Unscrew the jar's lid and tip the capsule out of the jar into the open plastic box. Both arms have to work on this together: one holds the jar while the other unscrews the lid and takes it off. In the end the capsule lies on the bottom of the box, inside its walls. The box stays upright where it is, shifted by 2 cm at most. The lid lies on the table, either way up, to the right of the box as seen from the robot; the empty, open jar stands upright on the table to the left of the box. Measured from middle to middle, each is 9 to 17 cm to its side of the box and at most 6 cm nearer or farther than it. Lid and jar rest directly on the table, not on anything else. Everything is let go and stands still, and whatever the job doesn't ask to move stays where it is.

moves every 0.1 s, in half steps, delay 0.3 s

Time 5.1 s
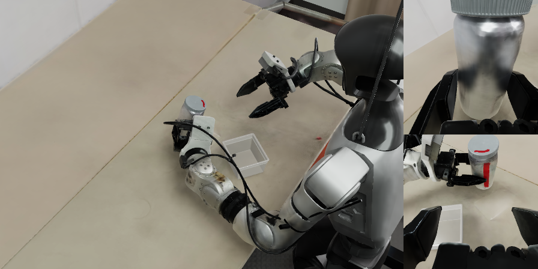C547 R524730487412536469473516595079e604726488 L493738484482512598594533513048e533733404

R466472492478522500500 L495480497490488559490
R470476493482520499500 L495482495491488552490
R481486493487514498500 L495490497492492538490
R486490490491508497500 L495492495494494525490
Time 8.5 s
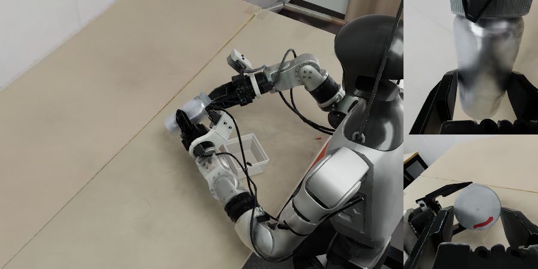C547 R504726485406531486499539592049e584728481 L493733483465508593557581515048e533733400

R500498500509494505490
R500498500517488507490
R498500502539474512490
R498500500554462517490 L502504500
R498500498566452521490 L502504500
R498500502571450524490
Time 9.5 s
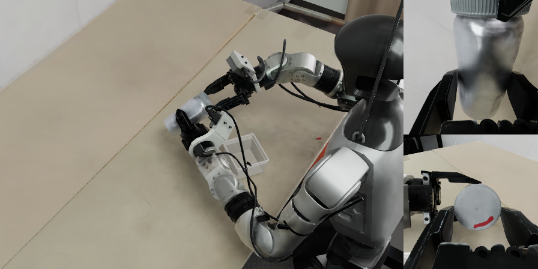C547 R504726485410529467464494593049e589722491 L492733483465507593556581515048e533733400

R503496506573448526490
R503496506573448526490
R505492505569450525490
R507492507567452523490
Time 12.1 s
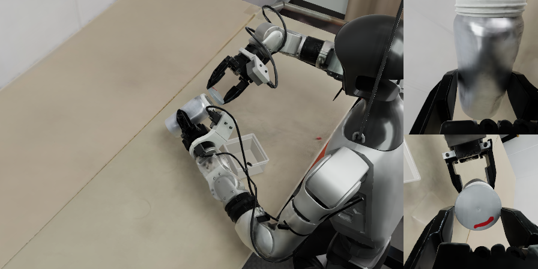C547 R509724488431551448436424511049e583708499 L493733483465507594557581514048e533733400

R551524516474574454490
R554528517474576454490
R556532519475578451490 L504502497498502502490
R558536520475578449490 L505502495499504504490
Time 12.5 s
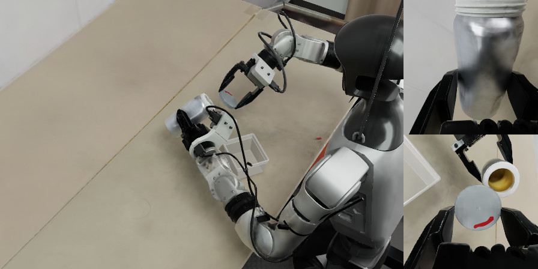C547 R517729490430562466429444544049e594710500 L493733483465507594557581514048e533733400

R561538524475578449490 L512502490496512511490
R565542521475578449490 L522504484493518517490
R563548524477574451490 L529506481489524520490
R561554522480568453490 L537508479488528522490
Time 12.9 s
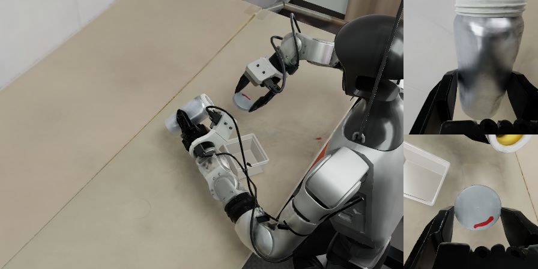C547 R527734493439578485445473579049e595709501 L493733483466507594556582514048e533732399

R551568514481550463490e509458517 L539506477488530524490
R541574503483538474490 L538506475488530524490
R528582497487522484490 L541506477488532524490
R510574509497510496490 L538508475486530525490
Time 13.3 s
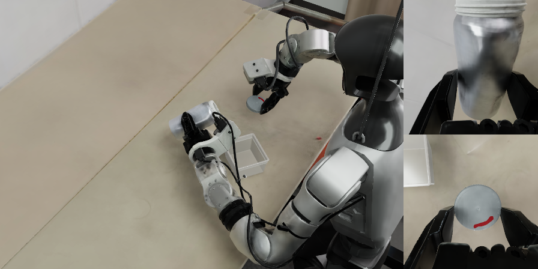C547 R536742498458591497477493597049e592705502 L497733479477509597546589502048e530730395

R502556510e512504500 L532510476488526522490
R500544512e508498501 L529508479489524520490
R499528508 L522504484492518514490
R498518502 L512504488495512509490
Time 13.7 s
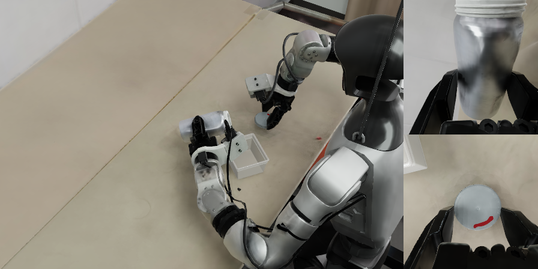C547 R541754497466594494489503599049e594705502 L503733475493514599531595489048e528727390

R499510506 L505502491497506505490
R501506506 L499502494
R501506506 L497502494
R501506506 L497502496
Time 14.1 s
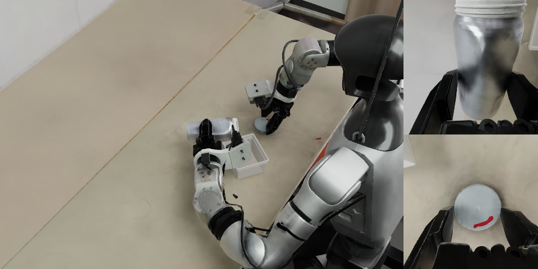C547 R541758497465594494489502599049e595705503 L507734473502517598521596483048e526725388

R503506506 L495504497
R503506506 L497502496
R501506506 L497502496
R501504506
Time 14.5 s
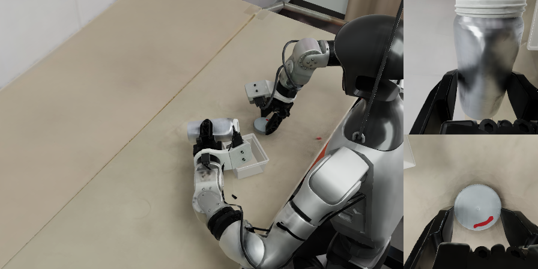C547 R541758497465594494489502599049e595705503 L507734473503518598520596482048e526724388

R503506504
R503506504
R503502504502500498524 L500498502501502506490
R503498504502500498524 L503496504500506514490
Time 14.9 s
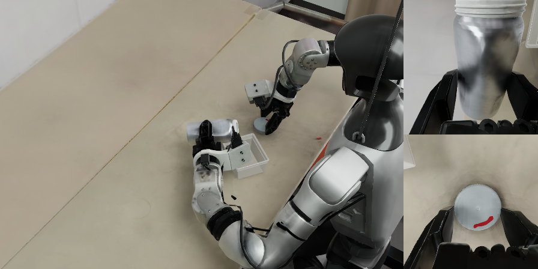C547 R541758497465593494489502599049e595705503 L506734473503518598520596481048e526724388

R503500504502500498519 L506492511500518536490
L511490514499526553490
R504494501 L517490519502534571490
R506488501 L523496518501538579490
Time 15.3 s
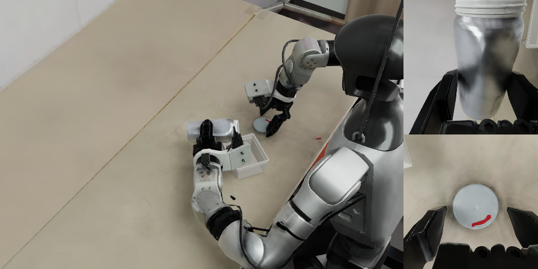C547 R541758498465594495490501599070e595705503 L507733473505518598514597482048e525723388

R512472500500500502500 L529494517508542584490
R511456496499498506500 L533490515514542583490
R520444484497496519500e550462508 L538490510520544582490
R526438473495492527500e576456503 L544484507526544583490
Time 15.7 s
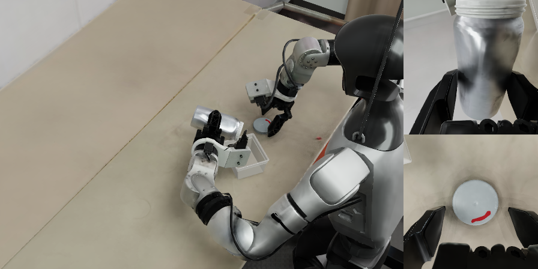C547 R542758498466594495490501599071e596704503 L510730477517519597470594486048e520719392

R532432462491490540507 L543480501532544580490
R521426444487484553507 L546476496537544577490
R519418442488482563507 L547476488543542572490
R506408440489480569500 L546478484546540569490e489470484
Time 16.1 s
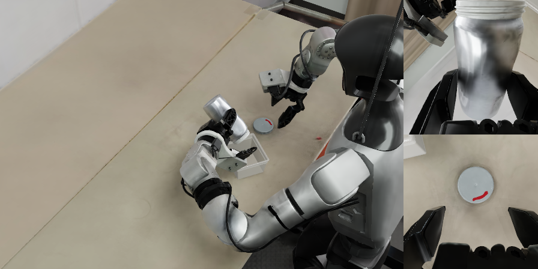C547 R548750498458591495489501599073e607697503 L517728478533519592430570511048e517716394

R502412443493480564505 L545482476550538565490e481448483
R481394461502480569500 L546486474549536561490
R476406490514484557500 L548490474547534549490
R503454491511488529500 L542498473540532544490
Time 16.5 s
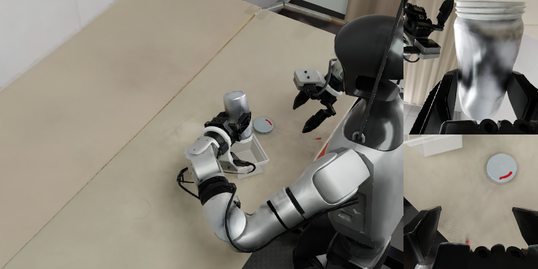C547 R559744488439577483486511598082e626685495 L524724476548515586415530543048e516712393

R505482491506492511500 L527500479530522531490
R503494493503496504500 L517508483518514523490
R503500495 L504508489508506511490
R504502497 L499504494503502508490
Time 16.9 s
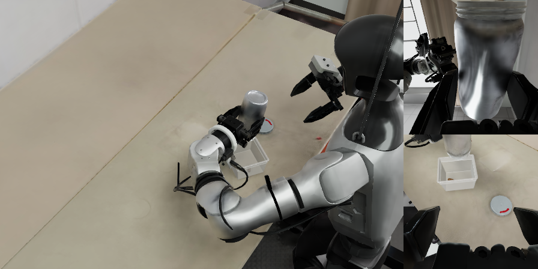C547 R556731485419556480478502597084e637691486 L531721472562510578422490562048e512702394

R504502497 L496502499
R504504497 L494496503
R504504497 L496496503
L496496503
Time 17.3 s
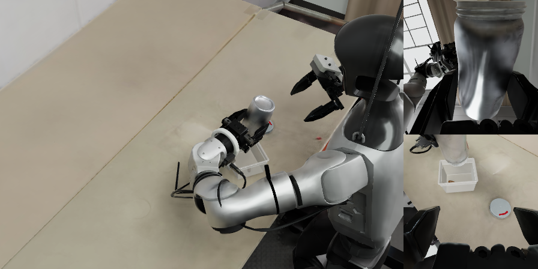C547 R556730485419555480477501597084e637691486 L533722470565510576426483565048e511699396

L496498503
hold
hold
hold
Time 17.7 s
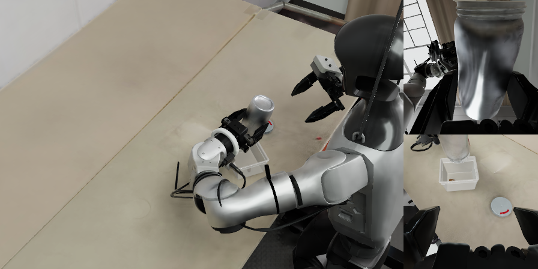C547 R557730485419556480476501597084e638691486 L533722470564510576426482565048e511698395

hold
L500500498497498492490
L497502496491496485490
L490504491476486466490
L484510487463480448490
L479512483449474429490
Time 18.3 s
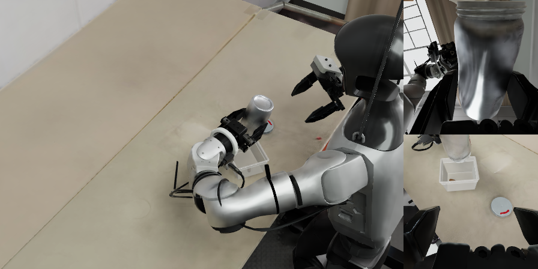C547 R557730485419556480476501597084e638691485 L532722470564510576426482565048e511698395

L481514483444472420490e504476475
L476516478443468414490
L476518476446468410490
L475524472449468405490
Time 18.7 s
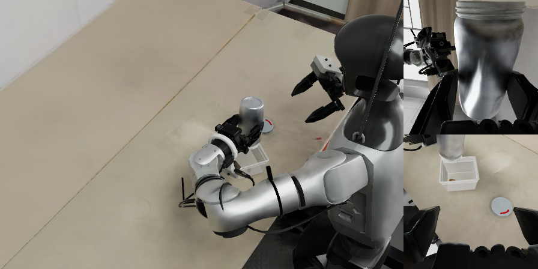C547 R557730485419556480476501597084e638691485 L529723468557509582418518555048e512696392

L473524472453470404490
L468524469457468404490
L468524469459468402490
L466524465463466401490
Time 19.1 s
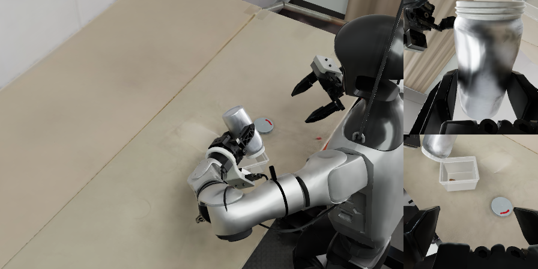C547 R557730485419556480476501597084e638691485 L524725464544509589433570526048e513693387

L466526465466466398490
L463528464472466397490
L461526464476466397490
L462526466480466396490
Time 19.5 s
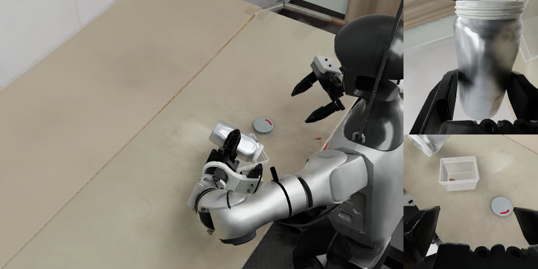C547 R557730485419556480476501597084e638691485 L519728460531509595479598497048e514692385

L464526468484468395490e505530493
L464526470488468396490e507536493
L465518473495468399490
L466510479502468402490
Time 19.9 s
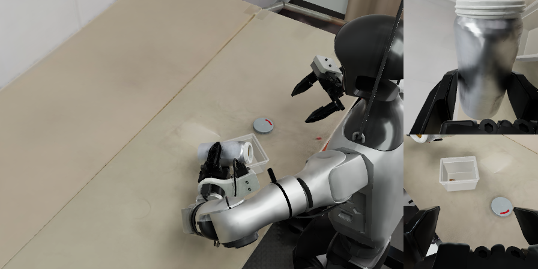C547 R557730484419556480476501597084e638691485 L512733454517509598538591485048e514694384

L470520477502468402490
L472526476502468406490
L471530474503468412490
L478536475500474431490
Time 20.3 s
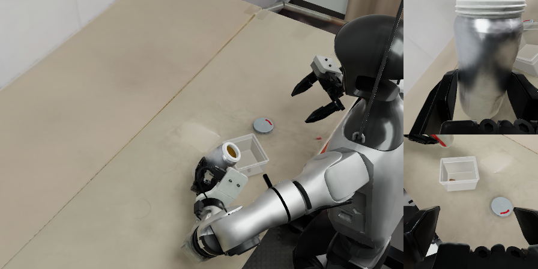C547 R557730484419556480476501597084e638691485 L508737450505508600584553492048e515700384

L480538479499480449490e514526487
L489536486499488472490e514526487
L490528491500492488490
L493514495
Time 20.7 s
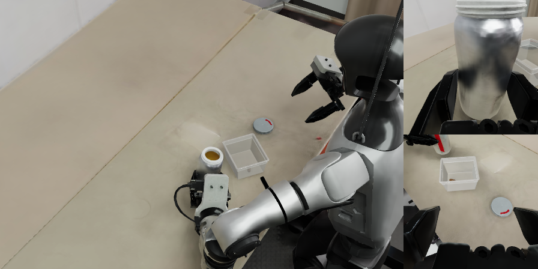C547 R557730484419556480476501597084e638691485 L504742448493507600599509506048e515705386

L497512492
L501508492
L501508492
L501506492
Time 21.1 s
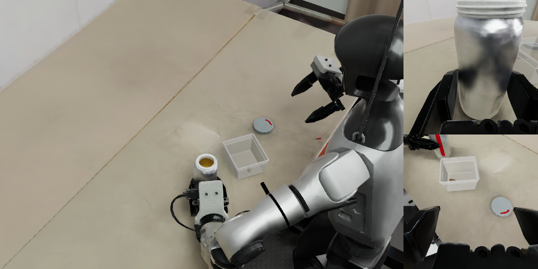C547 R557730484419556480476501597084e638691485 L503746448490508599599500510048e517708385

L503506491
L503506493
L501506494
L501504496
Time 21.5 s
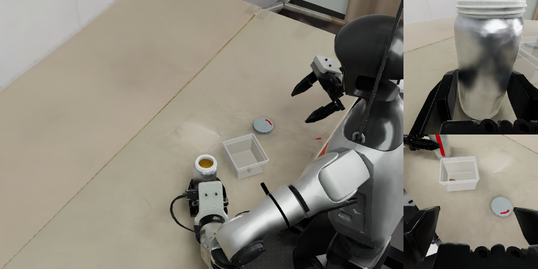C547 R557730484419556480476501597084e638691485 L503746447490507599599500510048e517709385

L500504498
L500504498
L500504498
hold
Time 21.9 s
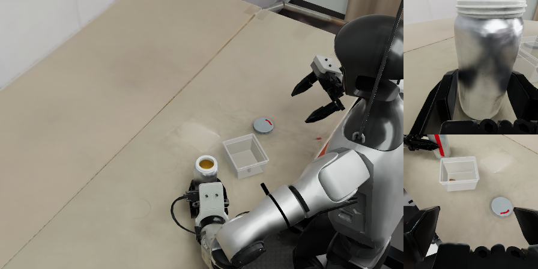C547 R557730484419556480476501597084e638691485 L503746447490507599599500511048e517709385

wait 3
L500502498500500498539
L500502498500500498539
L500500500500500500532
L498492502502500502512
L500492502
L500494502
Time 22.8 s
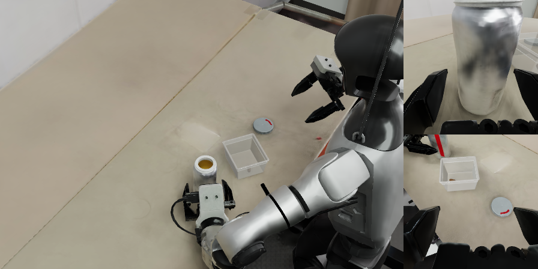C547 R557730484419556480476501597084e638691485 L503748446489509599599498511079e517709385

L503496504
L501496504
L501496494
L503496483
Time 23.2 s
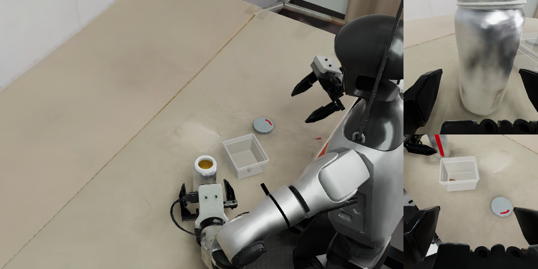C547 R557730484419556480476501597084e638691485 L503747446489509599599499511085e517708384

L507492456
L509488434
L508482417
L508476415e529478446
L505478434e527482455
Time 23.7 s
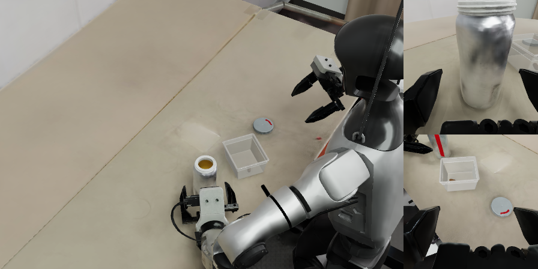C547 R557730484419556480476501597084e638691485 L504746442490508599599500510085e518707382

L503482459
L496484487
L496496490
L497500494
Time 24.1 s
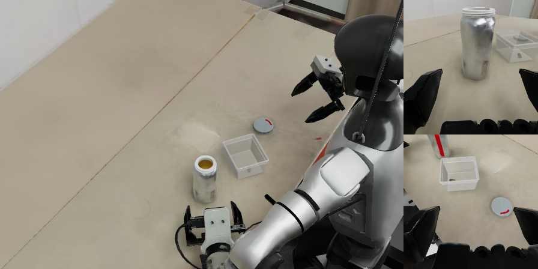C547 R557730484419556480476501597084e638691485 L506743428490509599599499510085e522704374

L499502494
L499504494
L499504494
L499504494
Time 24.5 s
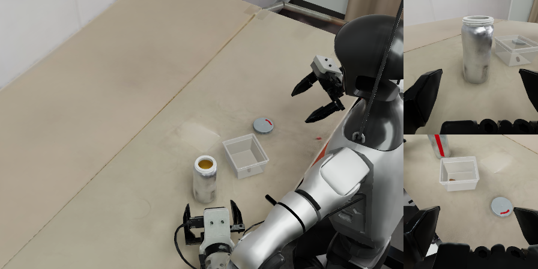C547 R557730484419556480476501597084e638691485 L506741428490507599600499510085e523703373

L497502496
hold
hold
hold
hold
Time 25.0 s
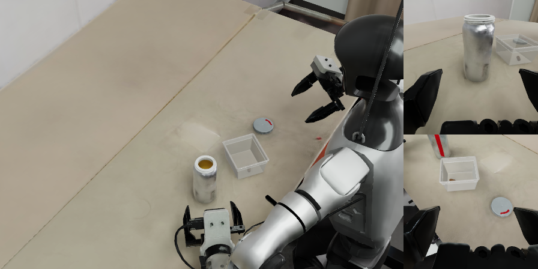C547 R557730484419556480476501597084e638691485 L505741427489508599599499511085e523703373

hold
hold
hold
hold
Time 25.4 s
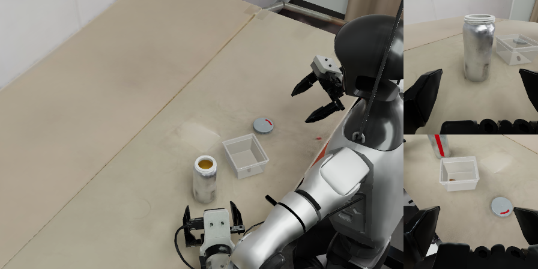C547 R557730484419556480476501597084e638691485 L505741427489508599599499511085e523703373

hold
hold
hold
hold
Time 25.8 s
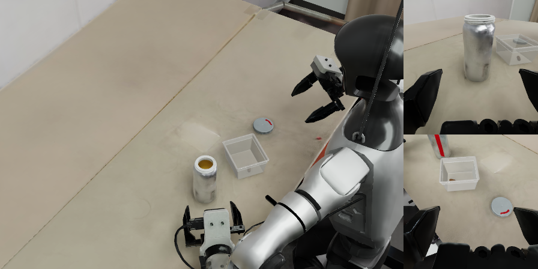C547 R557730484419556480476501597084e638691485 L505741427489508599599499511085e523703373

hold
hold
hold
hold
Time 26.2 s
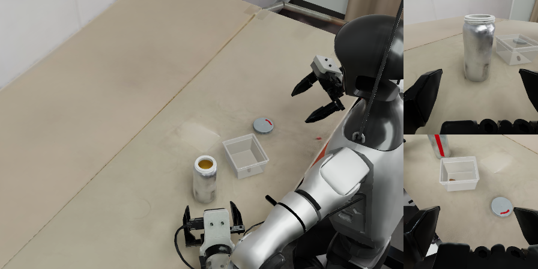C547 R557730484419556480476501597084e638691485 L505741427489508599599499511085e523703373

done
